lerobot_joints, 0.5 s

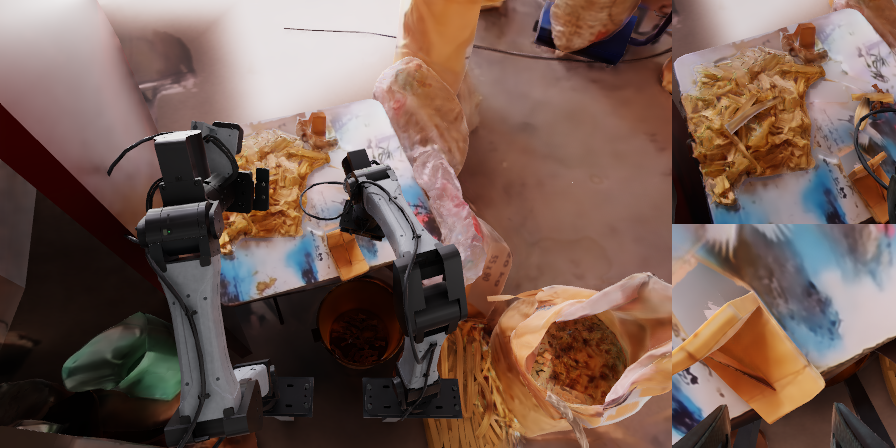R joints 17 105 86 -65 0 31, 348 -53 112, 10 3 -99, -24 -97 -5, 48. L joints 10 73 104 -71 12 10, 307 178 399, 77 -7 -63, -10 -100 -1, 98. Camera -101 0 974, 48 1 -88, 1 -100 0
{"right_j1.pos": 17.0, "right_j2.pos": 105.0, "right_j3.pos": 85.8, "right_j4.pos": -64.8, "right_j5.pos": 0.0, "right_j6.pos": 31.3, "right_grip.pos": 49, "left_j1.pos": 10.2, "left_j2.pos": 72.8, "left_j3.pos": 103.5, "left_j4.pos": -70.8, "left_j5.pos": 11.8, "left_j6.pos": 10.3, "left_grip.pos": 100}

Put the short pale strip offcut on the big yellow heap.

{"right_j1.pos": 15.1, "right_j2.pos": 143.0, "right_j3.pos": 138.3, "right_j4.pos": -82.3, "right_j5.pos": 1.1, "right_j6.pos": 41.6, "right_grip.pos": 49, "left_j1.pos": 10.2, "left_j2.pos": 72.8, "left_j3.pos": 103.5, "left_j4.pos": -70.8, "left_j5.pos": 11.8, "left_j6.pos": 10.3, "left_grip.pos": 100}
